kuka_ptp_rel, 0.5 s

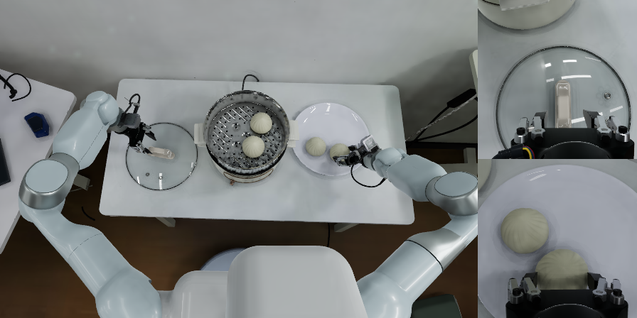R joints 30 41 -121 73 95 -1 -14, 550 -359 23, 41 29 -86, 57 -82 0, 70. L joints -30 -44 98 -56 -35 -14 62, 536 357 108, -5 -30 -95, -98 17 0, 55. Camera 76 22 1345, 32 1 -95, 2 -100 -1

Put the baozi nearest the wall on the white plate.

R: PTP_REL {A1 0.03, A2 -0.05, A3 -0.03, A4 0.05, A5 0.00, A6 -0.03, A7 0.01}
R: GRIP(89.6)
L: GRIP(55.2)
